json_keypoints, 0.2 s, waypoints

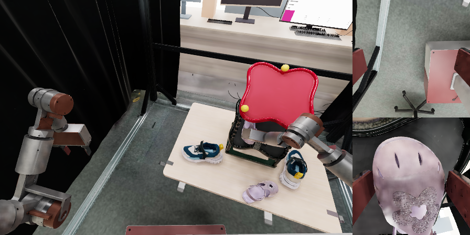R 567 -377 162, 64 0 -77, 19 97 16, 67. L 465 423 198, -3 2 -100, -2 -100 -2, 84. Base. Camera 60 -2 830, 69 -1 -72, -1 -100 0
{"right": {"points": [490.1, -377.6, 254.6, 558.4, -419.7, 155.2, 574.9, -335.3, 169.0]}, "left": {"points": [467.9, 421.1, 317.8, 463.7, 371.1, 197.0, 466.1, 475.0, 198.6]}, "base": [0.0, 0.0, 0.000]}

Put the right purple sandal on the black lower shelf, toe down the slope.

{"right": {"points": [505.2, -383.7, 254.5, 577.6, -406.7, 158.7, 586.7, -361.0, 166.2]}, "left": {"points": [468.0, 421.1, 317.7, 463.7, 371.1, 197.0, 466.0, 475.1, 198.6]}, "base": [-0.1, 0.0, 0.000]}
